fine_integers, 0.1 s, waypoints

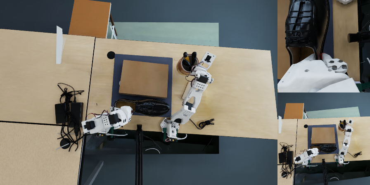R 314 -276 134, 59 -24 -77, -39 -92 -2, 10. L 52 44 129, 13 -34 -93, -99 2 -15, 7. Camera 89 19 681, 13 -1 -99, 7 -100 2
31414,-27585,13356,27908,-5797,10031,998,5237,4448,12949,20424,-21303,5167,674

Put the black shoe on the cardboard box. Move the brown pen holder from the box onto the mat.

32170,-29644,8559,28393,-6511,7981,0,14314,2572,14384,21747,-21646,5625,0
